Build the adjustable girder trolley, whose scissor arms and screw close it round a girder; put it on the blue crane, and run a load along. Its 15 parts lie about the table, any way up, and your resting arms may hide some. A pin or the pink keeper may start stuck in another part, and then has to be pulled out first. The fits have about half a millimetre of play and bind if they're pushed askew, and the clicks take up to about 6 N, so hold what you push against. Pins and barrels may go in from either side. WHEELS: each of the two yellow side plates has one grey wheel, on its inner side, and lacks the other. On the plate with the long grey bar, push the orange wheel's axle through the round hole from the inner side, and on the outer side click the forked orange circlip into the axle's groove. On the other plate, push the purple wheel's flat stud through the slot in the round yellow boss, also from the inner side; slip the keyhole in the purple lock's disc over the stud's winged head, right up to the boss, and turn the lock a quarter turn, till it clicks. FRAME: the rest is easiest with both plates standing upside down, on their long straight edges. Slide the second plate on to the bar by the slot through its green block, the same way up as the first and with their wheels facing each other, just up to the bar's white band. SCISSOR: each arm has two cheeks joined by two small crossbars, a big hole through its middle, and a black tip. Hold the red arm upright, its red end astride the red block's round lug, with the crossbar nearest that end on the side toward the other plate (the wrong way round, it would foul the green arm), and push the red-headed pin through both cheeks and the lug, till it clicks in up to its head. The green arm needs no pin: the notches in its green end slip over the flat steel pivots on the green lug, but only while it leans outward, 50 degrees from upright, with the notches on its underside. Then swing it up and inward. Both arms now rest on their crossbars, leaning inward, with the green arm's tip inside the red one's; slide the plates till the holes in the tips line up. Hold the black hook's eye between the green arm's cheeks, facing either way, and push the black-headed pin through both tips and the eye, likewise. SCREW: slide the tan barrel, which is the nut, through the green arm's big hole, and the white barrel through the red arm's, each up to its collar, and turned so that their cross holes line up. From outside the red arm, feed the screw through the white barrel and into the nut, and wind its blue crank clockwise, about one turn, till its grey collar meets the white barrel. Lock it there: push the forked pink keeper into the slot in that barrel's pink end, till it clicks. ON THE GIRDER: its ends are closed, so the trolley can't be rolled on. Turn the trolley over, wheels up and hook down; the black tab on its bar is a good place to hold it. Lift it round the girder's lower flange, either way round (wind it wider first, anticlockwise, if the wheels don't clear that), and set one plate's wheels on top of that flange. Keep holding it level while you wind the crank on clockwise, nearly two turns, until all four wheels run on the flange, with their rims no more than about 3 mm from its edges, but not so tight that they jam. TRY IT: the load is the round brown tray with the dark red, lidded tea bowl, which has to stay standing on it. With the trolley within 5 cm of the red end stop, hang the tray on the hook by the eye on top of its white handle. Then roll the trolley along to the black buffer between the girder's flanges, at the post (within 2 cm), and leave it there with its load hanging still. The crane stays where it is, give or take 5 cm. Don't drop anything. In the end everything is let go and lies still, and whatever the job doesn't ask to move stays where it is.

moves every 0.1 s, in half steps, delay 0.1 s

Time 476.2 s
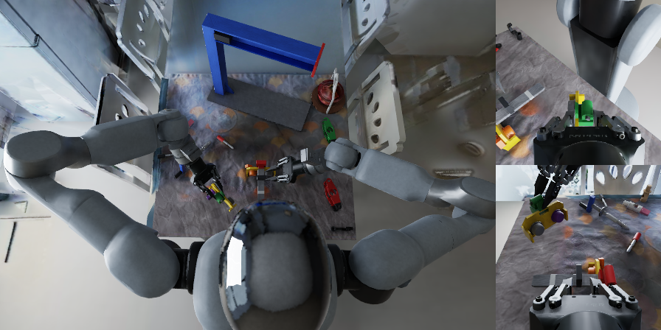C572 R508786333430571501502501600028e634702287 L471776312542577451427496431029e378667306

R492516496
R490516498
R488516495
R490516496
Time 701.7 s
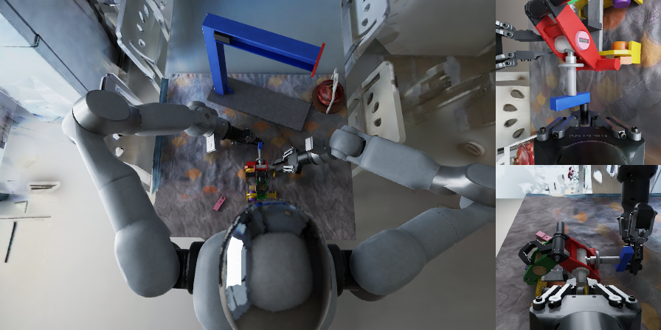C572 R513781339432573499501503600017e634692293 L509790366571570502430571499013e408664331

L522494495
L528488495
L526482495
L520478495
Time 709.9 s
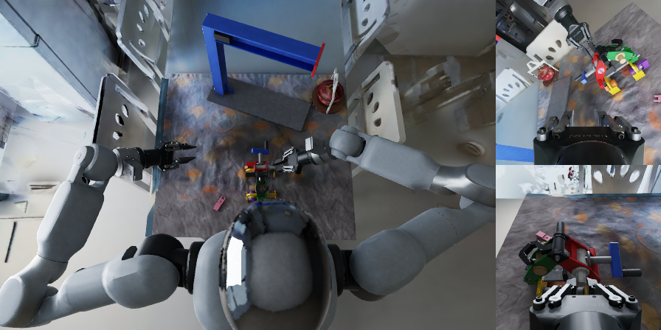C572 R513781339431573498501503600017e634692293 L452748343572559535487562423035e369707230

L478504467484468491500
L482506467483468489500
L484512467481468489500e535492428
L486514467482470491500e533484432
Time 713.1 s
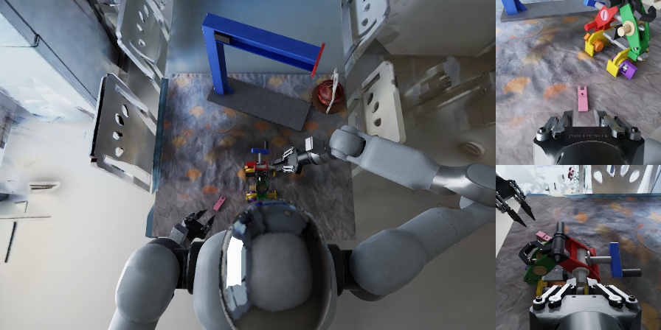C572 R513781339431573498501503600017e634692293 L460798303538572558584500446035e414704178

hold
hold
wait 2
L509518512
L517534525
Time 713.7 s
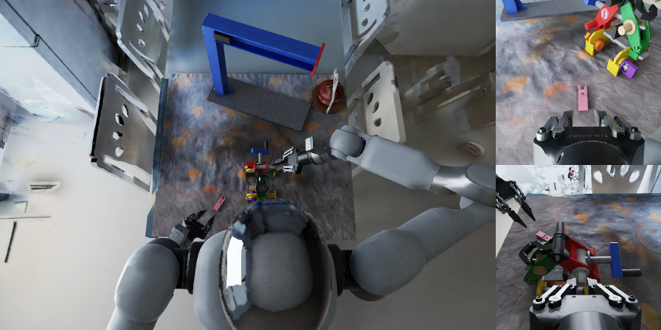C572 R513781339431573498501503600017e634692293 L461799303538572558584500446035e412705179

L517538531
L515534527
L509520516
L504510506
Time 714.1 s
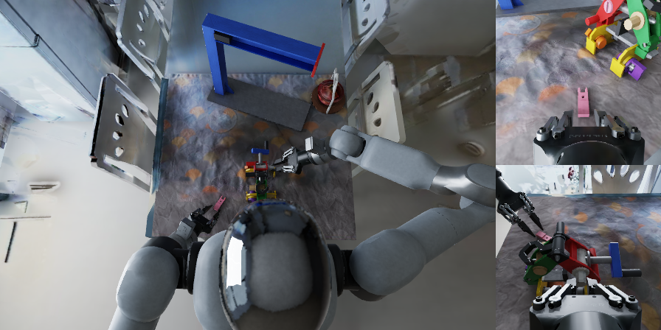C572 R513781339431573498501503600017e634692293 L464805308538572558584500446035e413714183

L502508504
L500506504500498500466
L498502502500498500466
L500500502500500500478e494500504
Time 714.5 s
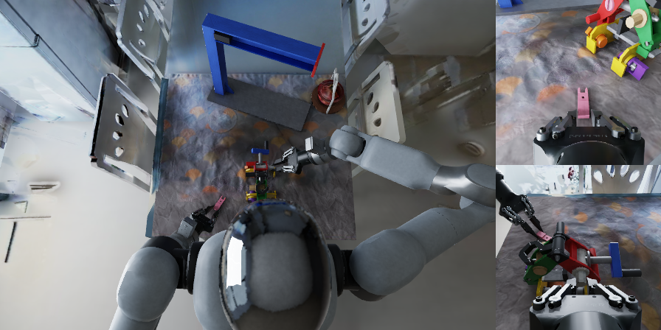C572 R513781339431573498501503600017e634692293 L465806309538572558584500446023e413716184

L500500502500500500484
L500500500500500500484
L500500500500500500484
L500470500
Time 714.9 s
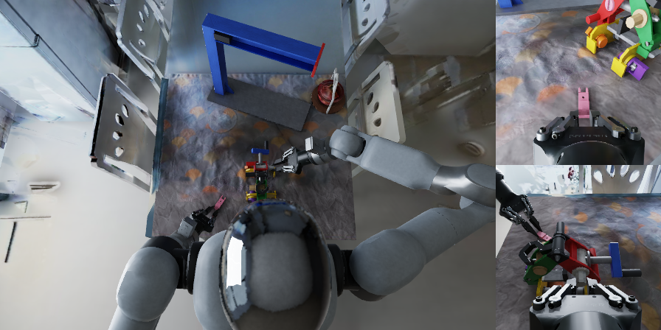C572 R513781339431573498501503600017e634692293 L465806309538572558584500446017e412716184

L500440500
L500452504
L500480506
hold
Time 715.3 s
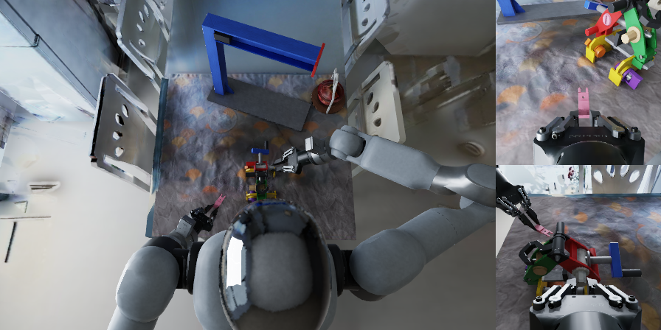C572 R513781339431573498501503600017e634692293 L465799309538572558584500446017e412713183

hold
hold
L507484514512506507490
L515472527525514513490
L523472525529516513490
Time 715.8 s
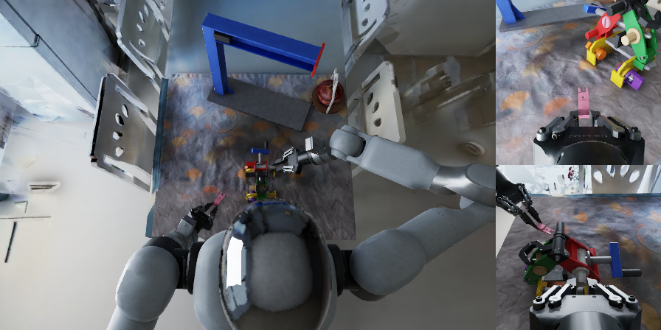C572 R513781339431573498501503600017e634692293 L465797311537570562582507443017e411713183

L519478521529516515490
L517486515527516515490
L515488517527516515490
L515490517527516515490
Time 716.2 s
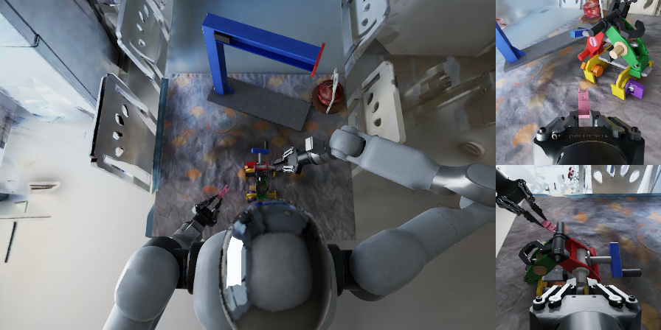C572 R513781339431573498501503600017e634692293 L469791317538559571573528438018e408712184

L515488517529516515490e506510502
L515490517529516515490e514512499
L513492517527514515490
L513492517527514515490
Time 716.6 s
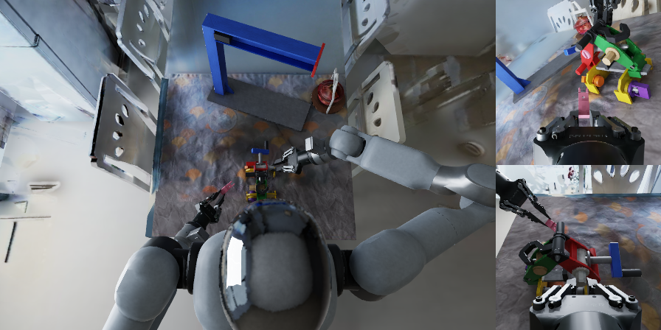C572 R513781339431573498501503600017e634692293 L472788321541547578561550438018e408714186

L515492517529516515490
L515494517529516515490e516524503
L513496515527516515490e526526501
L507496520529514515490
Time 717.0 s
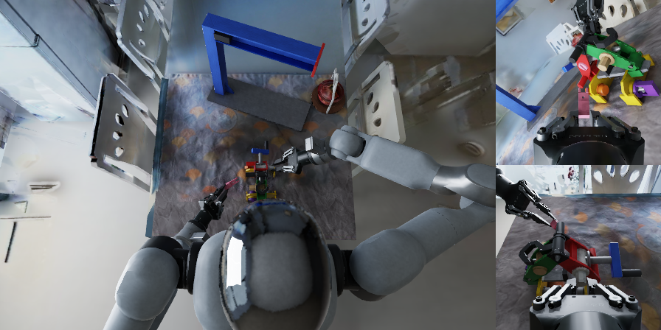C572 R513781339431573498501503600017e634692293 L475785325546535582547569444018e408718188

L507494522529514517490
L513498517527514517490
L515496517529516515490e523534511
L515498517529516515490e529536511
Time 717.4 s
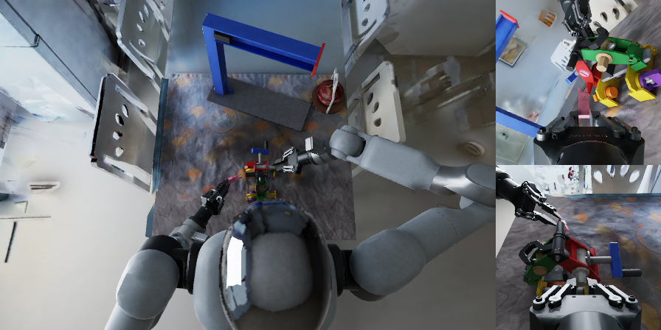C572 R513781339431573498501503600017e634692293 L478782329552522582532584457018e408723191

L507498522529514515490
L509498522529514515490
L513500519527516517490e511536526
L517500517525516515490e515536525
